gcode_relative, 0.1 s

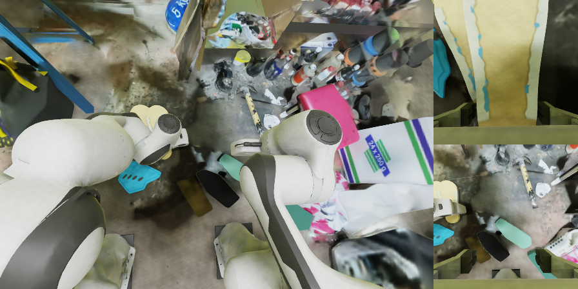R 332 -253 310, 2 0 -100, -2 -100 0, 78. L 409 59 27, -5 14 -99, 18 -97 -15, 78. Camera 235 -3 851, 22 -21 -95, -4 -98 21

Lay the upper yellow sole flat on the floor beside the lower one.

T2 G91 G1 X-0.6 Y0.9 Z0.9 A0.3 B0.3 C-0.1 S77.8
